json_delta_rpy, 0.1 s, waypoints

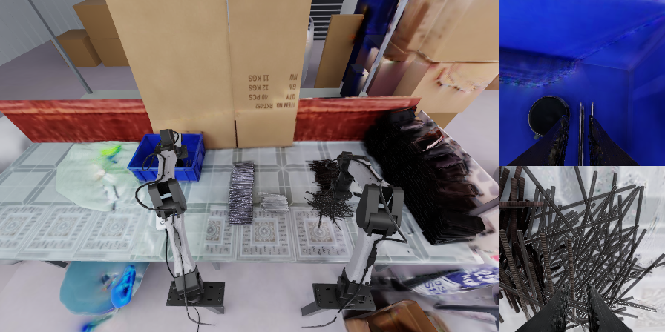R 382 -330 61, -5 -4 -100, -100 4 4, 18. L 629 451 115, 68 9 -72, 14 -99 1, 19. Camera -113 57 877, 65 2 -76, 2 -100 -2

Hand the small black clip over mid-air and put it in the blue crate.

{"right": {"position": {"x": -4.5, "y": -16.6, "z": 30.1}, "rotation": {"roll": -3.1, "pitch": -0.8, "yaw": -1.6}, "grip": 0.20}, "left": {"position": {"x": -25.4, "y": -22.6, "z": 45.3}, "rotation": {"roll": 0.5, "pitch": 0.3, "yaw": -4.2}, "grip": 0.22}}
